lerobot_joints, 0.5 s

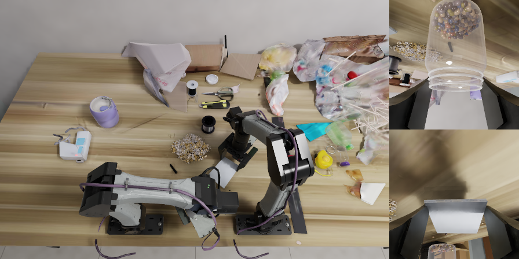R joints 16 100 63 -57 -1 57, 240 -131 42, -9 0 -100, -65 -76 6, 77. L joints -88 82 64 -80 -18 61, 87 52 145, 30 15 -94, -49 87 -2, 66. Camera -165 36 926, 54 -2 -84, 0 -100 2
{"right_j1.pos": 15.9, "right_j2.pos": 100.4, "right_j3.pos": 63.0, "right_j4.pos": -57.3, "right_j5.pos": -1.4, "right_j6.pos": 56.8, "right_grip.pos": 88, "left_j1.pos": -88.3, "left_j2.pos": 81.8, "left_j3.pos": 63.6, "left_j4.pos": -79.9, "left_j5.pos": -17.8, "left_j6.pos": 61.1, "left_grip.pos": 76}

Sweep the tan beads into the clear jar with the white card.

{"right_j1.pos": 27.7, "right_j2.pos": 95.6, "right_j3.pos": 61.0, "right_j4.pos": -56.9, "right_j5.pos": -1.8, "right_j6.pos": 61.4, "right_grip.pos": 69, "left_j1.pos": -105.7, "left_j2.pos": 86.9, "left_j3.pos": 68.9, "left_j4.pos": -83.2, "left_j5.pos": -14.3, "left_j6.pos": 51.5, "left_grip.pos": 58}
